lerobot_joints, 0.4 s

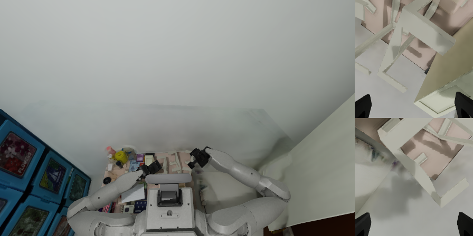R joints -46 -64 55 130 20 -18 79, 450 -164 310, 24 21 -95, 71 63 32, 84. L joints 20 57 -38 -143 -49 5 84, 387 139 297, 44 -20 -88, -45 80 -40, 83. Camera -54 -46 1386, 65 2 -76, 0 -100 -3
{"right_j1.pos": -46.1, "right_j2.pos": -64.0, "right_j3.pos": 54.5, "right_j4.pos": 129.6, "right_j5.pos": 19.8, "right_j6.pos": -17.6, "right_j7.pos": 78.9, "right_grip.pos": 93, "left_j1.pos": 19.9, "left_j2.pos": 56.5, "left_j3.pos": -37.7, "left_j4.pos": -142.7, "left_j5.pos": -48.5, "left_j6.pos": 5.5, "left_j7.pos": 83.9, "left_grip.pos": 92}

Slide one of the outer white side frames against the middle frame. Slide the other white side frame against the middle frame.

{"right_j1.pos": -55.2, "right_j2.pos": -58.6, "right_j3.pos": 62.1, "right_j4.pos": 127.7, "right_j5.pos": 23.8, "right_j6.pos": -5.4, "right_j7.pos": 87.9, "right_grip.pos": 75, "left_j1.pos": 43.1, "left_j2.pos": 45.8, "left_j3.pos": -53.8, "left_j4.pos": -133.6, "left_j5.pos": -37.6, "left_j6.pos": -8.3, "left_j7.pos": 99.5, "left_grip.pos": 74}
